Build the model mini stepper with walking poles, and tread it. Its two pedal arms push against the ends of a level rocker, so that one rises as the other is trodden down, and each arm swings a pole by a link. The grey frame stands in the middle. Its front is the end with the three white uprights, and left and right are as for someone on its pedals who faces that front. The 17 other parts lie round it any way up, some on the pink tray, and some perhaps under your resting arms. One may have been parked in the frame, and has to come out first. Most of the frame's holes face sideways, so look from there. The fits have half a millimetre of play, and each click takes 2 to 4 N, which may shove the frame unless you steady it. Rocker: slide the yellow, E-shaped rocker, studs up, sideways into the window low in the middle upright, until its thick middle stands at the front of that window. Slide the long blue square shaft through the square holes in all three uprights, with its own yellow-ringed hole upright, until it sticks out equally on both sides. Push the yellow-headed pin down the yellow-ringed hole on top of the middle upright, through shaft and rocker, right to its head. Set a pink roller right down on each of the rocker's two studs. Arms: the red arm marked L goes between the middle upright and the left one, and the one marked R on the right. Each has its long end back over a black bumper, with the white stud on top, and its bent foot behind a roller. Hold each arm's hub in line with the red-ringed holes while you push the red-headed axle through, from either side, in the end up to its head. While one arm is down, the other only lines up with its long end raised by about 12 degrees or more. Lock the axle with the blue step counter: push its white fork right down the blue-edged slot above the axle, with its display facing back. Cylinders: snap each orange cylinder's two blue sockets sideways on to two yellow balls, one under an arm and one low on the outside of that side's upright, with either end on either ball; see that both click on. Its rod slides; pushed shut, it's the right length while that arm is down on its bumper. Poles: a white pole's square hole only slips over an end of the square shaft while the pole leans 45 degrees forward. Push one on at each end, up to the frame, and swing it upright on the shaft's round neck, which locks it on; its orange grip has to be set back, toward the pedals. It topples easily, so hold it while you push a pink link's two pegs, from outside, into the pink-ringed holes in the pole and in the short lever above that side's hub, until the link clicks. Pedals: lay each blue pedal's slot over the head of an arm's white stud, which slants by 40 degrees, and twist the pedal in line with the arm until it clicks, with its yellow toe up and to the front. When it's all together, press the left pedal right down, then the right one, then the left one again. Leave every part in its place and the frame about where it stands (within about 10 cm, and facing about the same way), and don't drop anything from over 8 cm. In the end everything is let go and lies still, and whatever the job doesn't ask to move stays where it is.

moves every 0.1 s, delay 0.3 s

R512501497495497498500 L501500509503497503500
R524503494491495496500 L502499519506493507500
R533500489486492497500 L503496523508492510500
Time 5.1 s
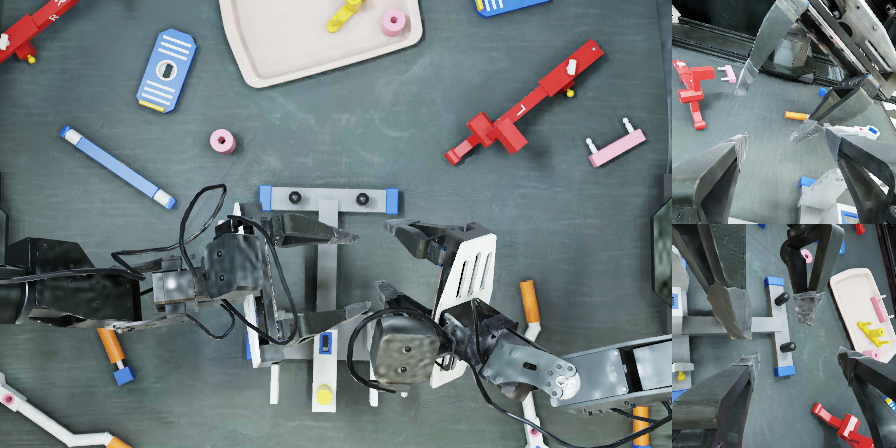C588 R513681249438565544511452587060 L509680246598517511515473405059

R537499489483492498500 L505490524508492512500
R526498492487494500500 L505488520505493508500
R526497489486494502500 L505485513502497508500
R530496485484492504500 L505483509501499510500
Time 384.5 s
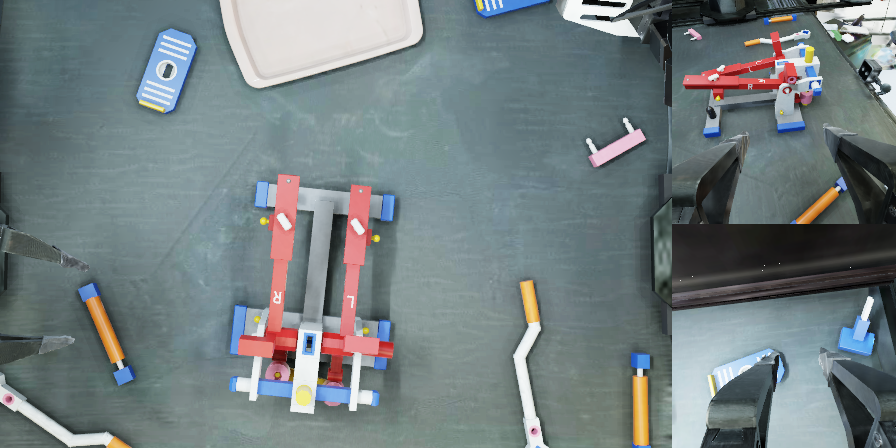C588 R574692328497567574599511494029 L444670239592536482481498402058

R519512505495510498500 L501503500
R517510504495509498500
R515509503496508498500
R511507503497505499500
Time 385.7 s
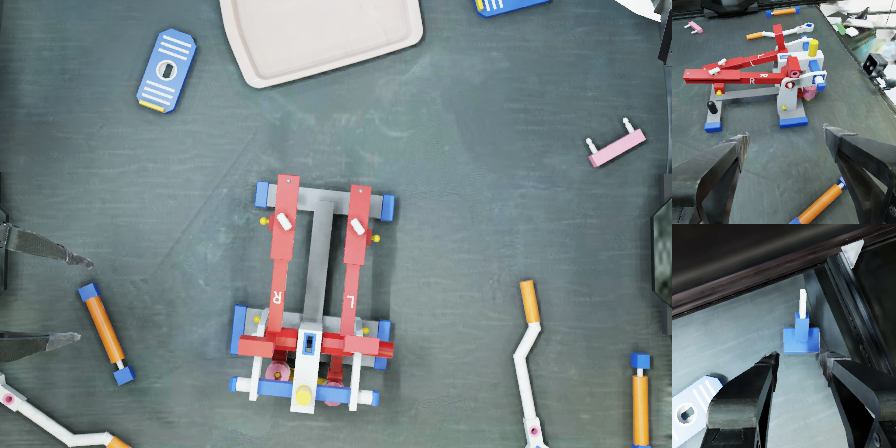C588 R589701331520576562595502467029 L445671239591538483482498402058

R502502502
R502503502
R502502502
R502502502
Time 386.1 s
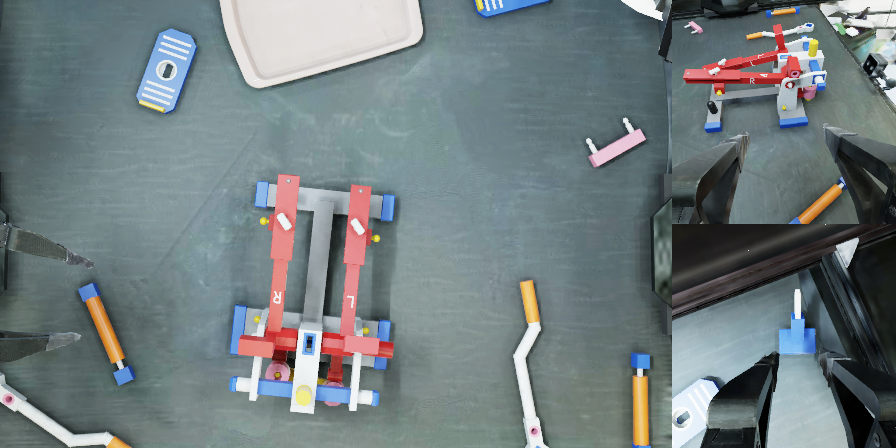C588 R590701331521577561594501466029 L445671239591538483482498402058

hold
hold
hold
hold
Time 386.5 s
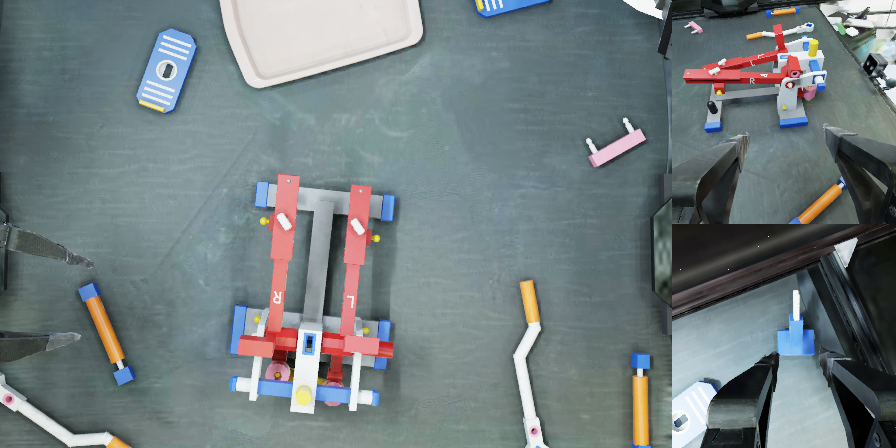C588 R590701331522577560594501465029 L445671239591538483482498402058

R503509505
R505515511
R505514510
R505513508
R503512507
R503511507
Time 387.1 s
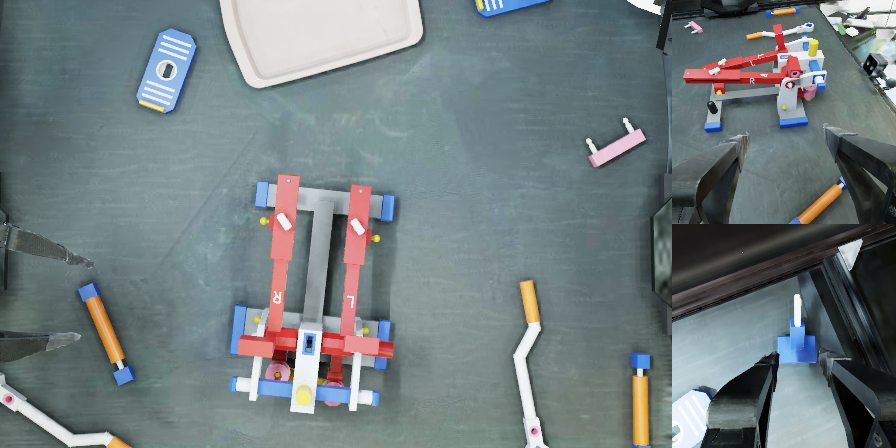C588 R591705334522577560594500466029 L445671239591538483482498402058

R504509507
R502508506
R502506505
R502506504
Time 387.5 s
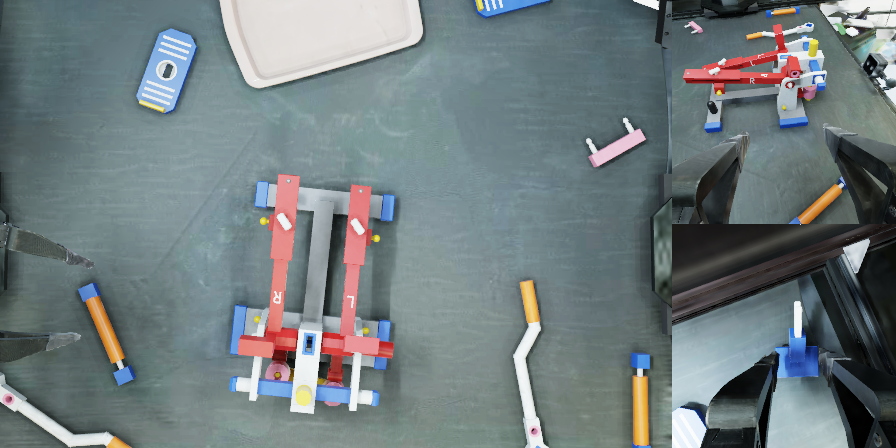C588 R592709336522577560594500466029 L445671239591538483482498402058

R502505505
R502506505
R502504503
R501501501
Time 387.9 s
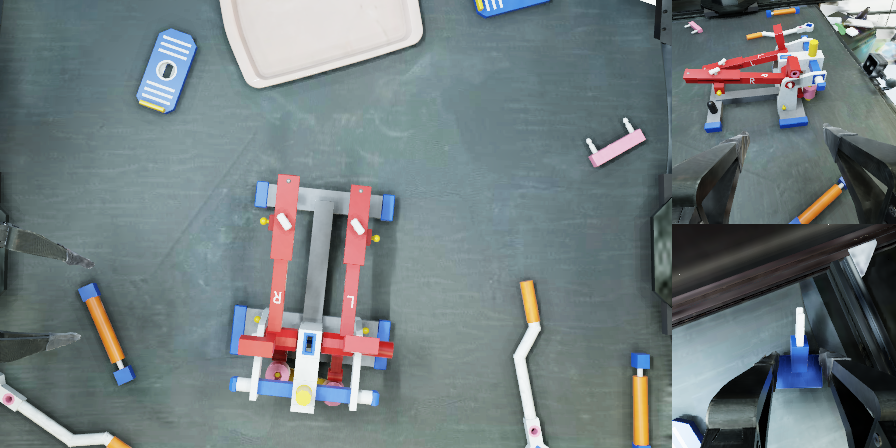C588 R593711338522577560594500466029 L445671239591538483482498402058

hold
R501501499
R501501499
R501501499
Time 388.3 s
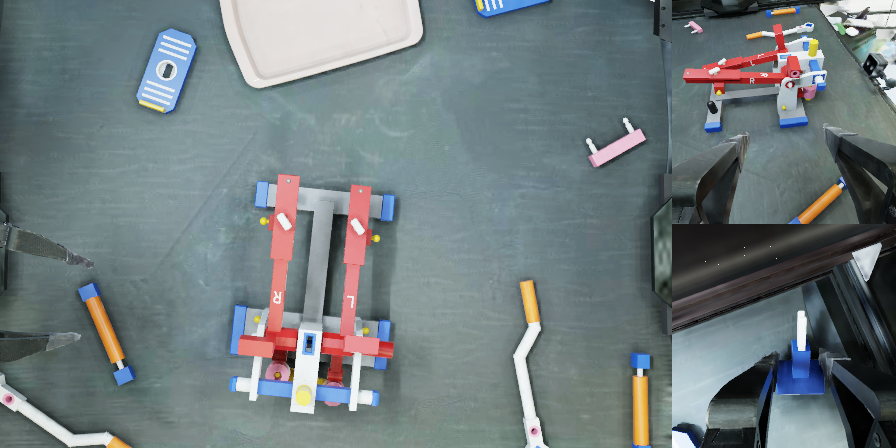C588 R593712339521577561594500467029 L445672239591538483482498402058

R502502498500501501471
R501501499500500501471
R502502498499500500484
R501502497499500500489
R502502497499500500489
R501501498499500500489
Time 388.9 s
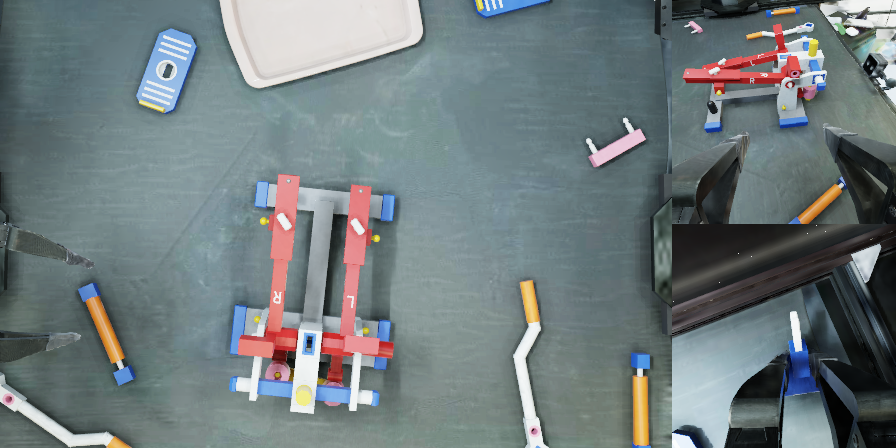C588 R593712340521576561594501466012 L445672239591538483482498402058

hold
hold
hold
hold
R500490499 L510488506502497503500
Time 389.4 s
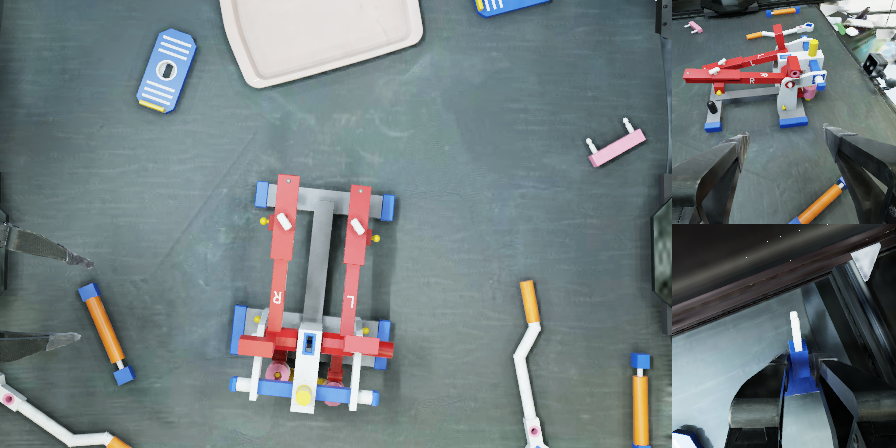C588 R593712340521577561594502465012 L445672239591538483482498402058

R500479499 L520477511504493506500
R497478500501500502490 L529468516504491507500
R494479502502502504490 L531468516505492508500
R491482503502502505490 L532469518504491508500
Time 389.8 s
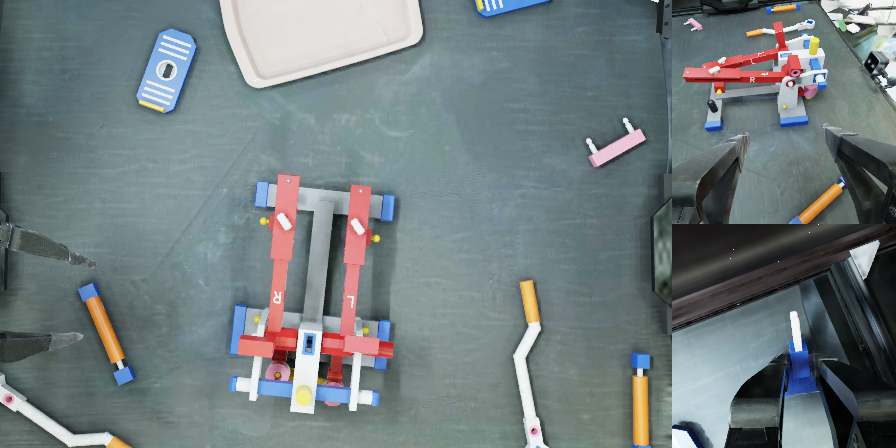C588 R594711339521578559594500466012 L446670240590541485484499401058

R487485503502502507490 L533472517503492508500
R483486503502502509490 L535473517503493508500
R479486502502501511490 L535474518503494508500
R474486501502501513490 L536477518502494508500
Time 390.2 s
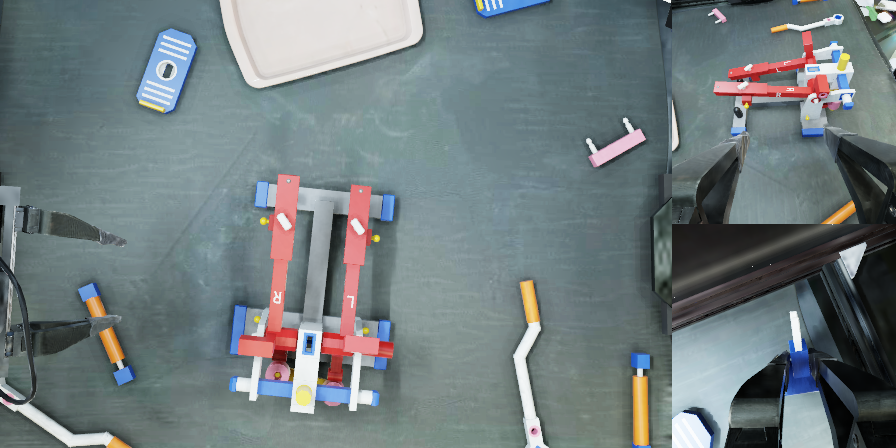C588 R593707337520579558593502464012 L457662245585552496493503400058

R471484501502501515490 L537478519501495507500
R468483501502501516490 L537481520501495508500
R468483502503502516490 L537483522500496507500
R468483502504502516490 L536485522500496507500
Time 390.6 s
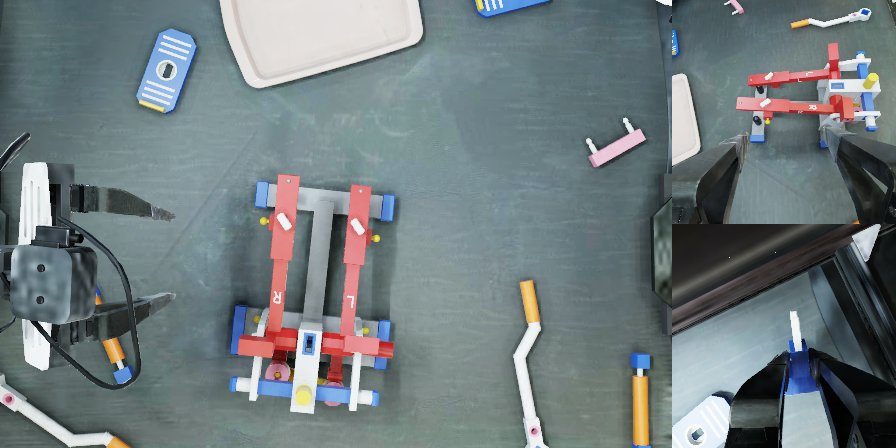C588 R588705335512582556591513462012 L469656250578563503499506400058

R467483504504502517490 L536486523499496506500
R469484503504502517490 L535488523499497506500
R470486504504503517490 L534491525499498506500
R470487504504503517490 L534491525499499505500
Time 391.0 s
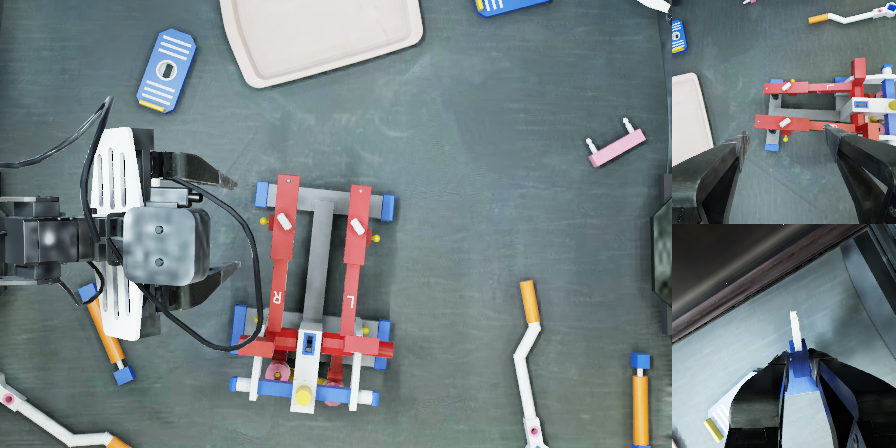C588 R580702334499582557587529459012 L482655257569572507503507400058

R479490503504501511490 L521490517
R480492501503500510490 L520491518498499501500
R478492500502501512490 L524493521498500502500
R473491499501501515490 L528495527498500504500
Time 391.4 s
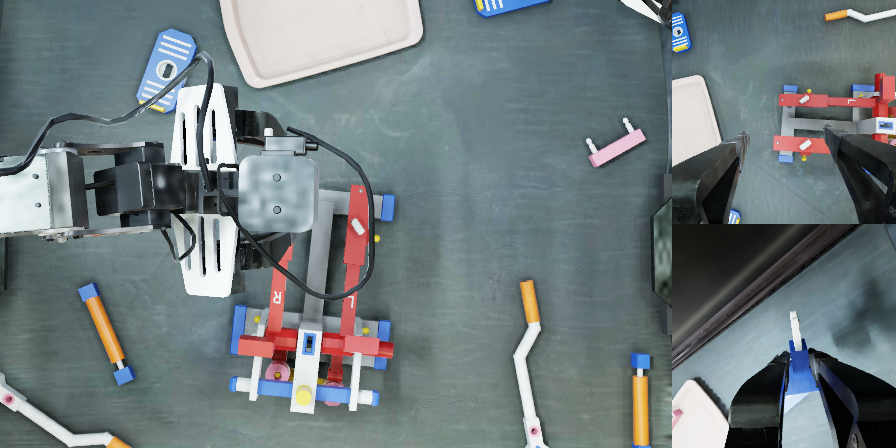C588 R571700334487580559577546456012 L494656265561579507503506400058

R470491496500501517490 L528497529498500504500
R467491493499501519490 L527497529497500503500
R474493493499501515490 L518494522
R473492491498500516490 L514492520498500500500
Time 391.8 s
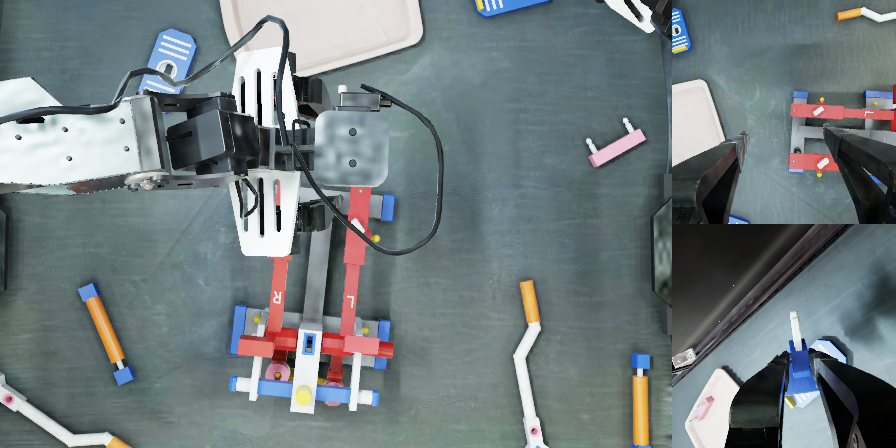C588 R565699333477577560568557454012 L503660271554584504502503400058

R470492488496501518490 L514491519499501499500
R465491484493500521490 L509488513
R465490482492500521490 L503484508500500497500
R466491478490499520490 L501480503501500496500
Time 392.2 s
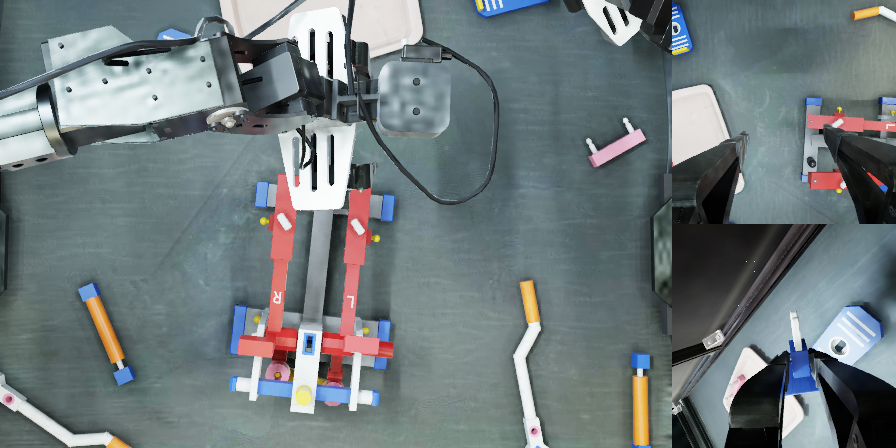C588 R557698330463573557554567449012 L511665279549587500501500400058

R468492477489498519490 L500478502501500495500
R469491474488496517490 L499480502501500496500
R471492472487496517490 L499479502501500496500
R472492470486496516490 L499481503501500496500
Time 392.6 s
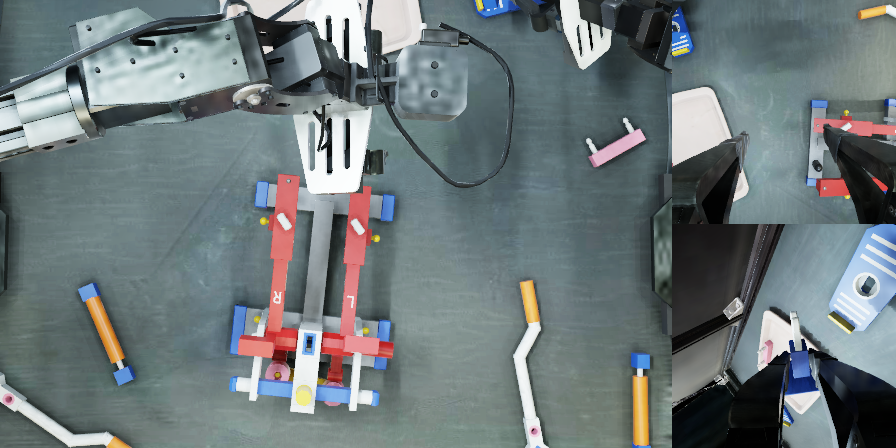C588 R546696323447568551533572439012 L512667281547588499501498400058

R474492470485497515490 L499485502501500497500
R475493468483496514490 L499490501
R477494468483496514490 L499496499
R479494468483497514490
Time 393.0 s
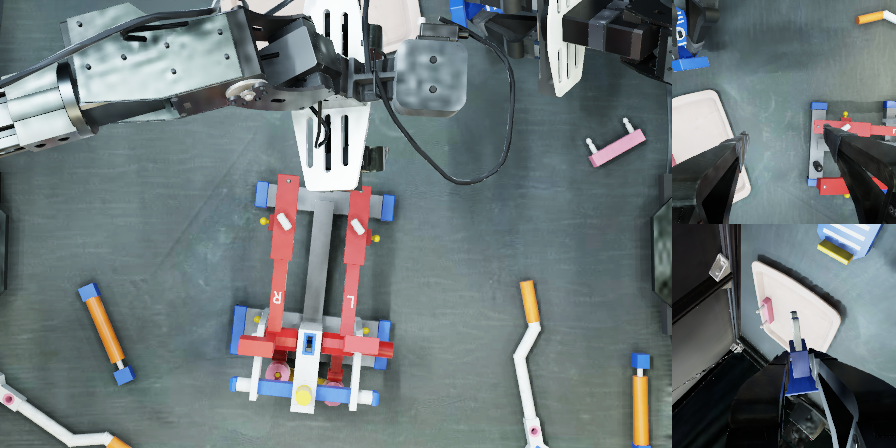C588 R538694314433564537520565426012 L512664281549587500501499400058

R479495469482497513490
R479492470482498514490
R480490472482498515490
R482489474482499515490
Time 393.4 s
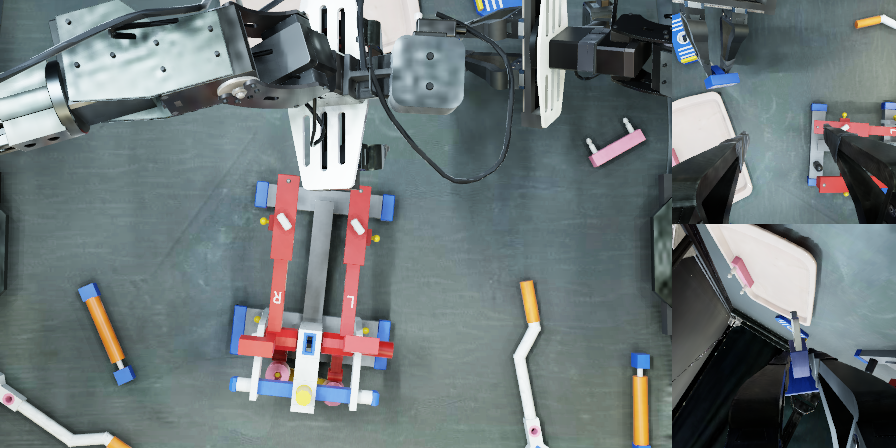C588 R531693303422558522513550414012 L512662281550586500501499400058

R482488474481499515490
R484486475481499514490
R485484477482499515490
R489489485488500510490
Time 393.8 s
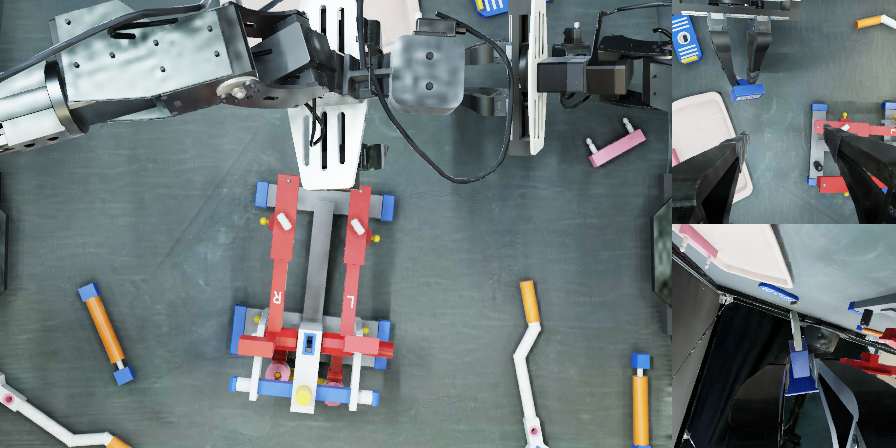C588 R525690294413548509508531405012 L512662281550586500501500400058

R491489488489500510490
R492489488488500510490
R492487488488500510490
R493488490489500508490
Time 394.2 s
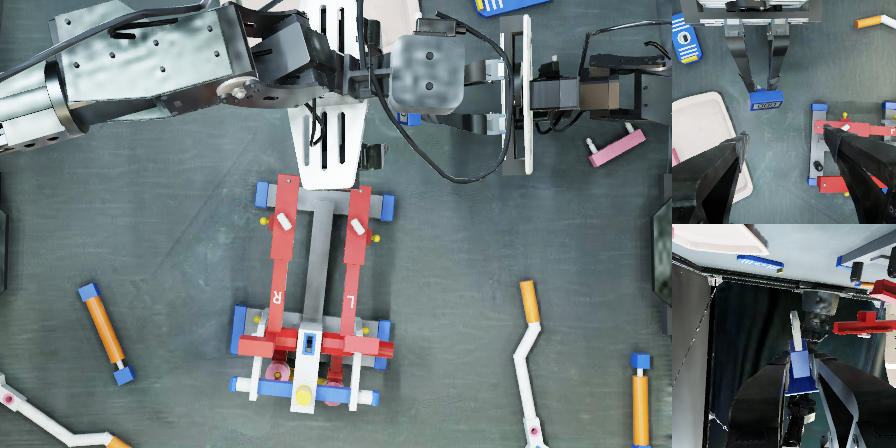C588 R522687287407536501505514401012 L512662281550586500501500400058

R494489491491500507490
R495490492492500507490
R495491493493500506490
R495492493493500506490
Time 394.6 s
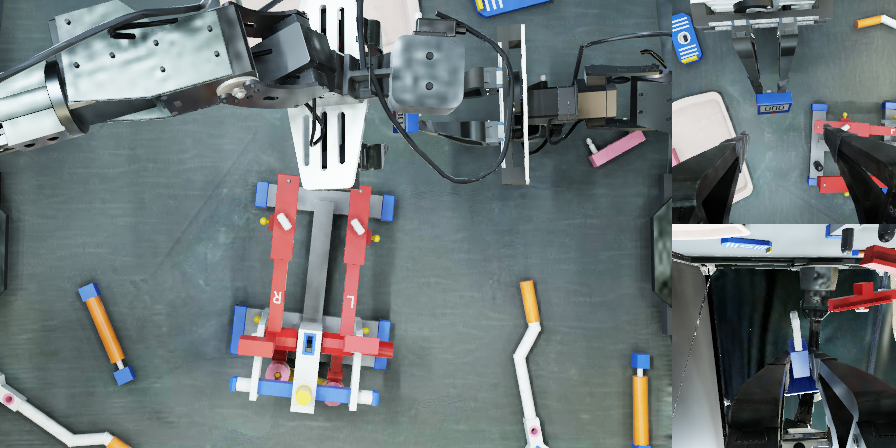C588 R520684284404527497503501400012 L512662281550586500501500400058

R495490494492500507490
R496492494493499505490
R497494496496499503490
R498497497
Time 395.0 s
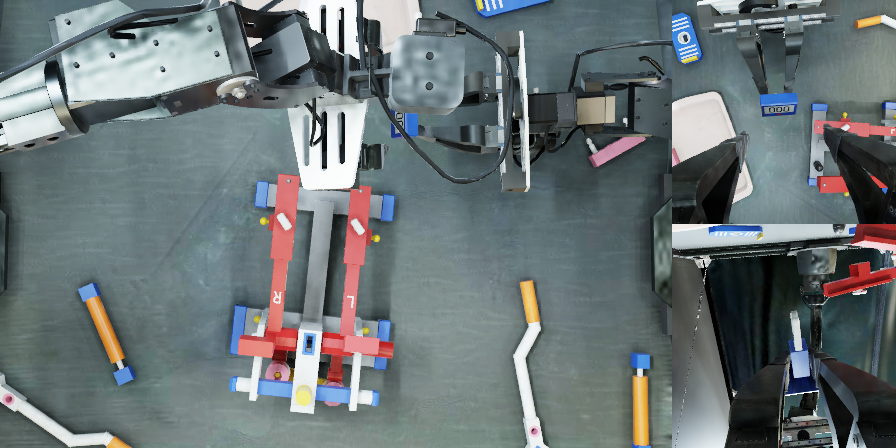C588 R519682282402522496503495400012 L512662281550586500501500400058

R498497498
R498497498
R498497498
R498498498
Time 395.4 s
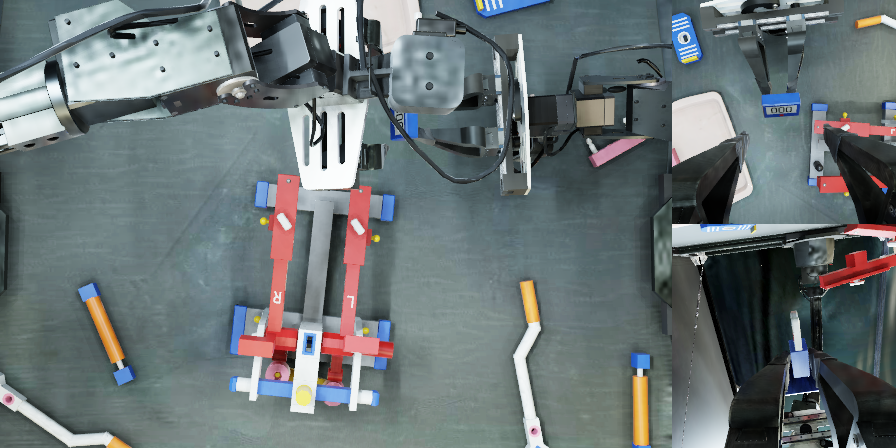C588 R519680281402518495503490401012 L512662281550586500501500400058

R498498499
hold
hold
hold
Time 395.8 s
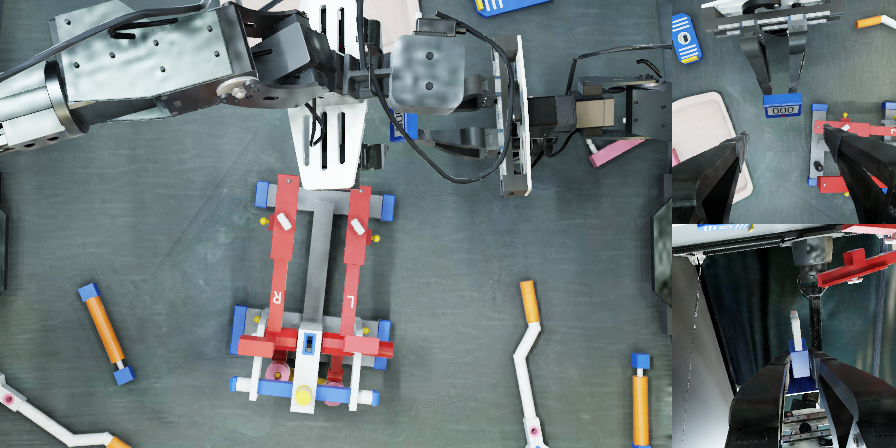C588 R519680281402518494504489401012 L512662281550586500501500400058

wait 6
L505509500499499499500
L509516501
L509516501
L508519500499499500500
L508518500
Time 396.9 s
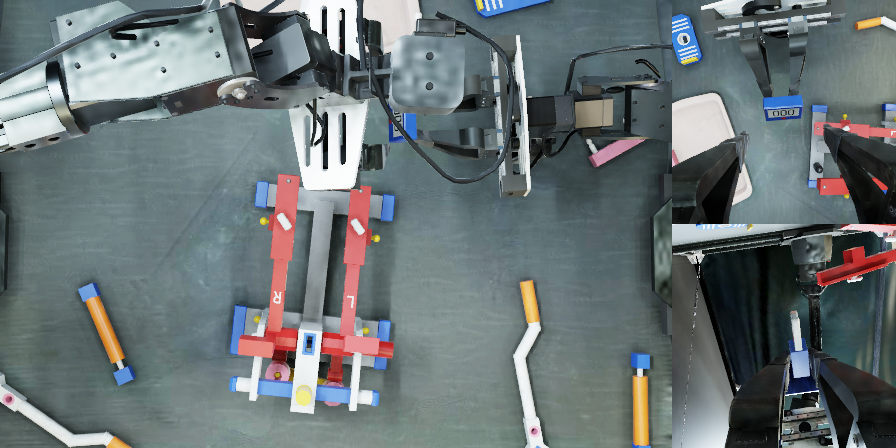C588 R518680280402517494504489401012 L513662281551586500501499400058

L508517500
L507516500
L506514499
L505513499
